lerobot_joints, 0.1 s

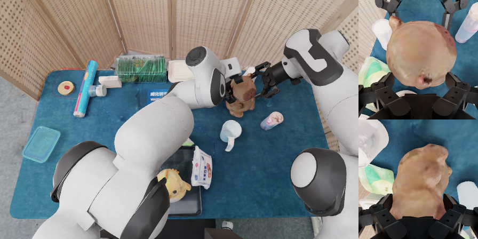R joints -21 48 8 -73 26 104 8, 694 -321 131, -8 56 -82, -98 -20 -4, 85. L joints -30 48 -2 -79 -40 147 32, 674 -226 135, 15 -54 -83, -97 -22 -3, 85. Camera 251 -15 873, 35 1 -94, 5 -100 1
{"right_j1.pos": -21.0, "right_j2.pos": 48.1, "right_j3.pos": 7.6, "right_j4.pos": -72.8, "right_j5.pos": 26.5, "right_j6.pos": 104.2, "right_j7.pos": 7.5, "right_grip.pos": 100, "left_j1.pos": -30.2, "left_j2.pos": 47.7, "left_j3.pos": -2.5, "left_j4.pos": -79.2, "left_j5.pos": -40.0, "left_j6.pos": 146.5, "left_j7.pos": 31.5, "left_grip.pos": 100}

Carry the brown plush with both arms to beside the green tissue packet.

{"right_j1.pos": -20.9, "right_j2.pos": 49.1, "right_j3.pos": 8.0, "right_j4.pos": -72.0, "right_j5.pos": 26.7, "right_j6.pos": 104.0, "right_j7.pos": 7.0, "right_grip.pos": 100, "left_j1.pos": -29.7, "left_j2.pos": 49.8, "left_j3.pos": -3.6, "left_j4.pos": -77.2, "left_j5.pos": -40.4, "left_j6.pos": 147.3, "left_j7.pos": 33.4, "left_grip.pos": 100}
